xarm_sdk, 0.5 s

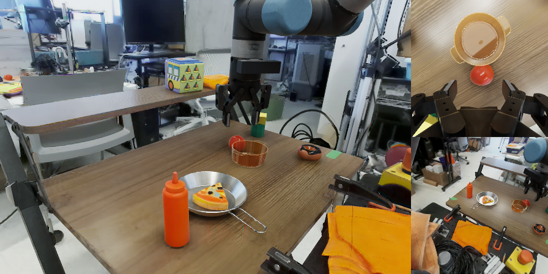R 627 -163 82, 0 0 -100, 52 85 0, 66. Camera 245 400 302, 62 -70 -37, -74 -67 4
arm.set_servo_cartesian([627.3, -163.1, 81.5, -180.0, 0.1, 148.7])
arm.set_gripper_position(656)

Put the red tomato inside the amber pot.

arm.set_servo_cartesian([627.2, -161.9, 77.4, -179.9, -0.3, 149.1])
